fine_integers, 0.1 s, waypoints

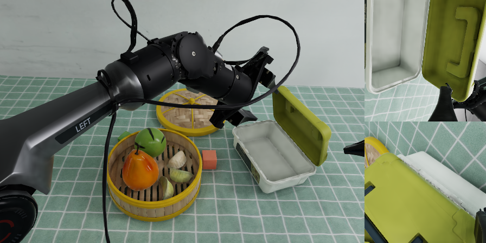R 420 -352 109, 43 60 -67, -63 -33 -70, 0. L 419 -128 231, 37 -71 -60, 30 -51 80, 55. Camera 27 18 530, 74 0 -67, 2 -100 2
41979,-35238,10942,-20601,10522,-1585,0,41944,-12820,23073,21468,5636,2466,5525

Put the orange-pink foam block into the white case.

41667,-34838,12790,-21194,9741,-2222,0,42306,-10532,22684,21612,6267,2131,6032
